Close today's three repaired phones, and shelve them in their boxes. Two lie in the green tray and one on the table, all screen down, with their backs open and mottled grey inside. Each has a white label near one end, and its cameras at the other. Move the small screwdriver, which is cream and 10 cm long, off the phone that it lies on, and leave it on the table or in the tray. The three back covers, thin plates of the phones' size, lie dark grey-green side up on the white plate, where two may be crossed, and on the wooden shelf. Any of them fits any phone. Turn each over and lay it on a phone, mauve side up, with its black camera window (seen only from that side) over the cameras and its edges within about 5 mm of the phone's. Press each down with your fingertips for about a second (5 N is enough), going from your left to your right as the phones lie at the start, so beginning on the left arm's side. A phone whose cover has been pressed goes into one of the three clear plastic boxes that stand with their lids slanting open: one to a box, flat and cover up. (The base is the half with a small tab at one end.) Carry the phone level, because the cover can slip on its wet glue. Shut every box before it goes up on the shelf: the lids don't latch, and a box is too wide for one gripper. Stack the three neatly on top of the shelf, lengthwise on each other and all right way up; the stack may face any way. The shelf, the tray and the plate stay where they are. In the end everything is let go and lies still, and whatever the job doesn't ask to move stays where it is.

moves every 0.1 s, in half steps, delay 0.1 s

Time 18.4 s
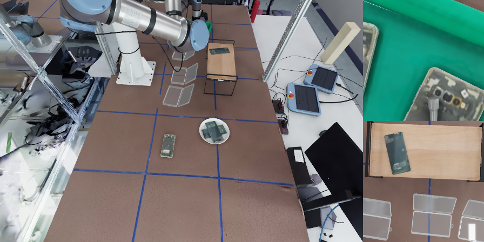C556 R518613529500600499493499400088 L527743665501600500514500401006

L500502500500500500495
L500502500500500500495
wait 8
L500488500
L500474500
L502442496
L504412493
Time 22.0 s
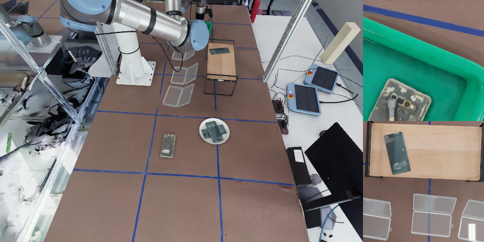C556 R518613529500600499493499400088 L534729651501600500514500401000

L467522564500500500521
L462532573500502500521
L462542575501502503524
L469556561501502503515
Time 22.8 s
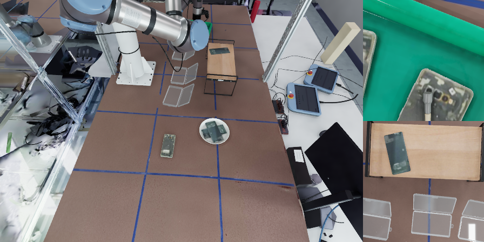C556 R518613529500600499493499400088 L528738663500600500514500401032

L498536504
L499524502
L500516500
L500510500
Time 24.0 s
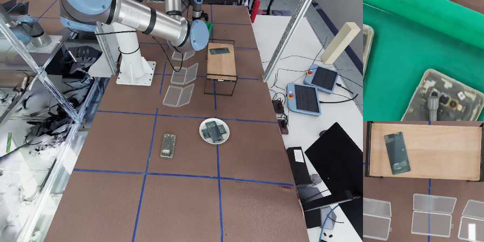C556 R518613529500600499493499400088 L528743664500600500514500401032

hold
L500500500501500498468
L500500500501500498468
L500500500501500498468
hold
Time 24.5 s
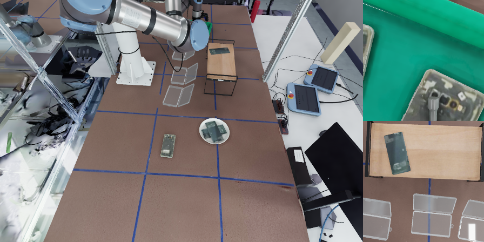C556 R518613529500600499493499400088 L528743664500600500514500401027

L497498501500500500480
L497498501500500500494
L500500500500500500495
L500500500500500500495
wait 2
L500488500
L500474500
L501444498
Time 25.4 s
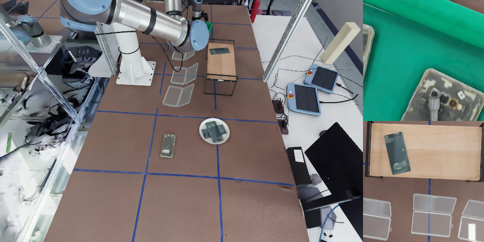C556 R518613529500600499493499400088 L528743664500600500514500401006

L505416496
L516412470
L530414446
L550438400
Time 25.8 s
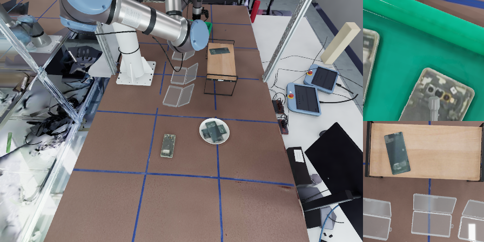C556 R518613529500600499493499400088 L528735663500600501514501401006

L569458362
L582476333
L589488316
L593498309
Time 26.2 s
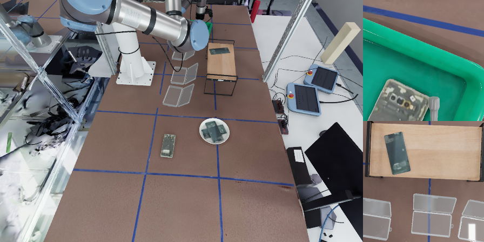C556 R518613529500600499493499400088 L536729648500600500514500401006

L593502305
L586514321
L577524337
L558548377
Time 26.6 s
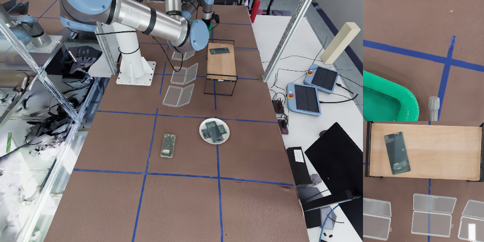C556 R518613529500600499493499400088 L548730623500600500514500401006

L543568409
L526582444
L515590467
L508576481
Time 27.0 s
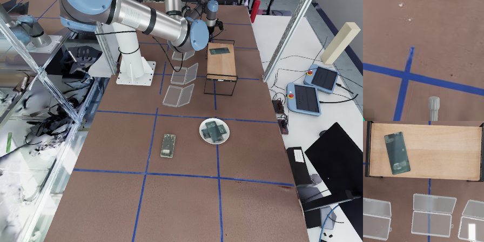C556 R518613529500600499493499400088 L553736614500600500514500401006

L503560490
L501540494
L501524498
L501512498
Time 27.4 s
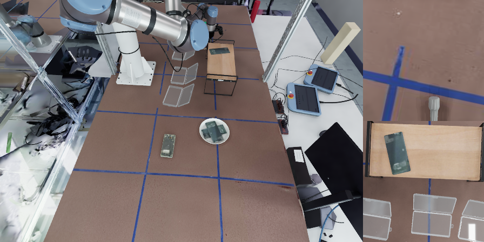C556 R518613529500600499493499400088 L553744612500600500514500401006

L501506498
hold
hold
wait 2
R502508492502502501500 L500500500500500500530
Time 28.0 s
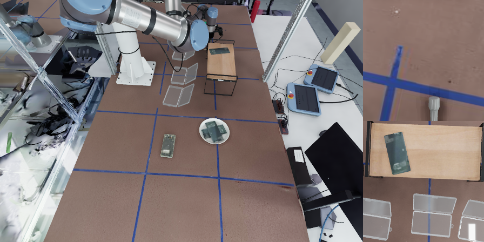C556 R518613529500600499493499400088 L553745612500600500514500401006

R504516484502504501500 L500500500500500500530
R508540461502512501500 L500500500500500500530
R512560440503520499500 L500498500500500500530
R516588413501530498500 L502484501500500500520
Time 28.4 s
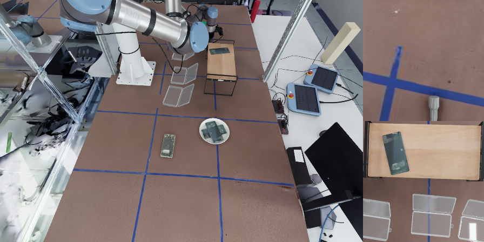C556 R518615527500600500491500400088 L553745612500600500514500401023

R521610391500536500500 L502470501500500500505
R523626374500542500500 L500428500
R525636363500544500500 L501390503
R525640359500546500500 L493360501490506501500
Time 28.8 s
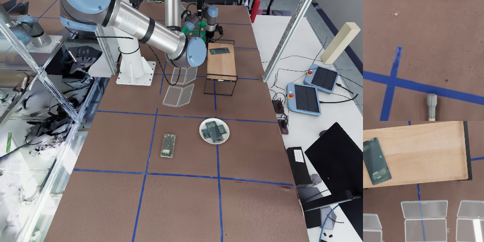C556 R521627515500600500477500403088 L553742611500600500514500401036

R526642357500546500500 L487340500481510501500
R524644356500548500500 L472346494463522500508
R525644354500548500500 L460354490450530500508
R525646354500548500500 L449368486437536498513
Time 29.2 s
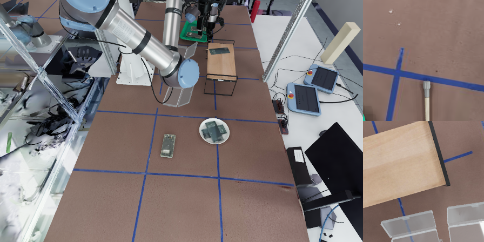C556 R524644498500600500459500409088 L552725611500600493510493401035

R525644354500548500500 L443376483428540495513
R525644354500548500500 L439380483424542493513
R525644354500548500500 L434382482422542489511
R525646354500548500500 L433382484422542485513
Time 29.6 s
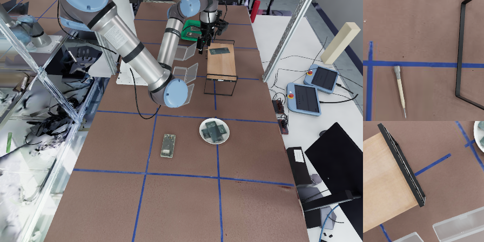C556 R528664479500600500440500420088 L545708607498592461492461408049

R525646354500548500500 L432386488421540482511
R525648354500548500500 L431386489420538479513
R526646352500548500500 L430386491419536477511
R526646352500548500500 L430386491420534475513
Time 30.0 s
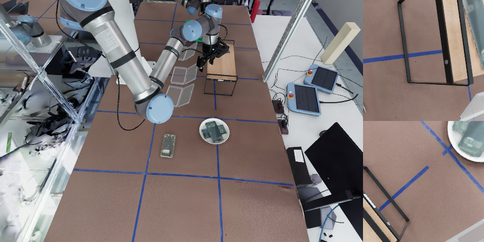C556 R530679464500600500427500432088 L539696605497578437476438425059

R526646352500548500500 L430384491418532471511
R525646354500548500500 L431382489417528468512
R525646354500548500500 L433382489418524467511
R525638363500544500500 L433384489417520464512
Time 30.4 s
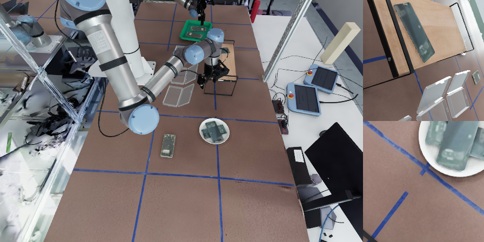C556 R534697447500600500415500448088 L531682603495553415460421453071

R523628371500542500500 L432384488417518464511
R519610390500536500500 L436390488422514464513
R515594406500530500500 L440396490427510467511
R512570429500522500500 L452416492442506473507
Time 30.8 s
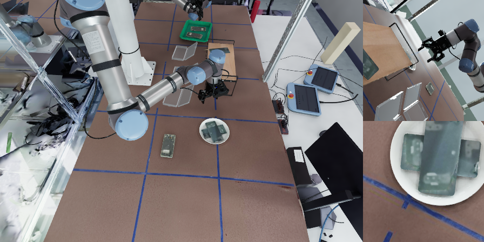C556 R537713432500600500407500463088 L523669601494523403445418484082

R509552446500516500500 L463436496454504480506
R506532464500512500500 L476458498471502486500
R503520479500508500500 L484474500481502492500
R502510488 L493486501490500497500
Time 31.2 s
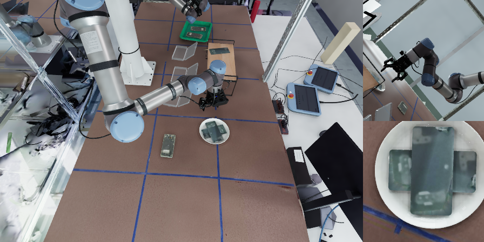C556 R538720425500600500404500470088 L518660600493503400437422502088

R501506494 L495494502
R500502496
hold
hold
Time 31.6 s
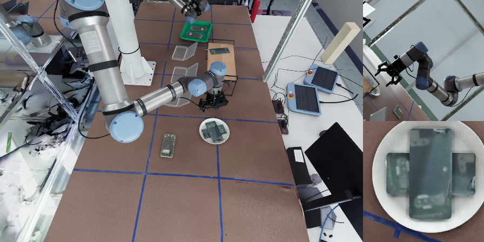C556 R538720424500600500404500472088 L518659600493500400436423505088

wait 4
R505508491
R508516481
R518538455
R528558428
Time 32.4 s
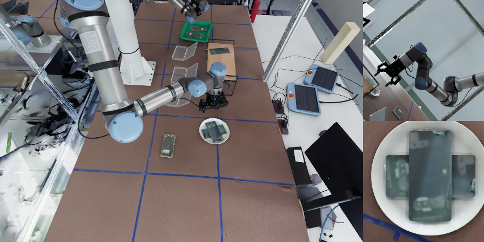C556 R538721422500600500404500472088 L517659600493500400436423505088

R535582407500498500494
R541600392500498500494
R534608409500498500494
R527612430
